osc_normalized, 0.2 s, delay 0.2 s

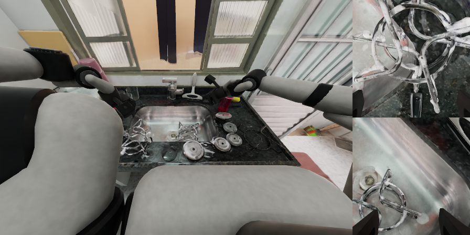R 547 -116 141, 44 53 -72, 77 -63 0, 53. L 354 280 179, -5 -6 -100, -78 63 1, 80. Base. Camera 64 58 488, 69 -1 -72, 0 -100 1

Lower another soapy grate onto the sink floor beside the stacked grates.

[0.003, -0.006, 0.007, 0.003, -0.003, -0.008, -0.19, -0.020, 0.004, -0.026, -0.004, 0.022, 0.007, -0.77, 0.000, 0.000, 0.000]
